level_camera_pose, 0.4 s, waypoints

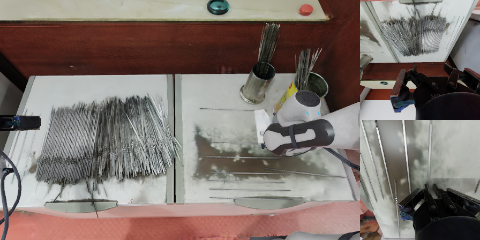R 386 905 365, 1 100 0, 2 0 100, 25. L -396 517 260, 1 88 48, -100 2 -2, 88. Camera 918, 1 89 46, 100 -1 0
R596726341501600500502500600025 L401629315501588548400502498088

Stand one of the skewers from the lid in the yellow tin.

R596727341500600500502500600019
